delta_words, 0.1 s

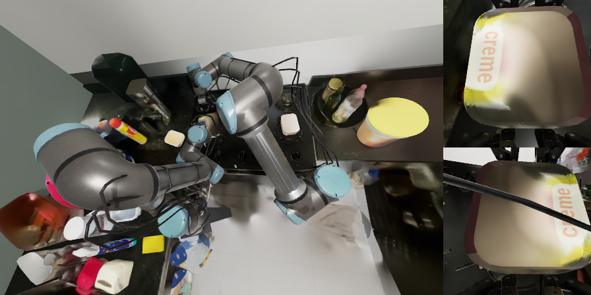R -253 849 555, 6 89 -45, -99 0 -12, 27. L -237 843 402, -5 93 36, 99 0 13, 27. Camera 954, -19 91 36, 98 20 0

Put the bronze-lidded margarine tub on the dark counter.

R left 36 up 43 near 56 tipnear 1 cw 8 open 1 L left 56 up 42 near 52 tipaway 1 cw 8 open 1
